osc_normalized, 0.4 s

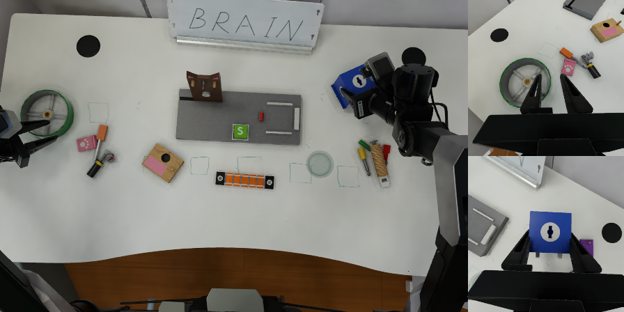R 514 -256 72, 62 31 -71, 45 -89 0, 66. L 390 436 58, 46 -68 -57, -82 -57 1, 39. Camera 195 14 951, 17 1 -99, 3 -100 0

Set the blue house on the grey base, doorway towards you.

[-0.006, 0.013, 0.008, 0.000, 0.000, 0.000, 0.48, 0.000, 0.000, 0.000, 0.000, 0.000, 0.000, 0.21]
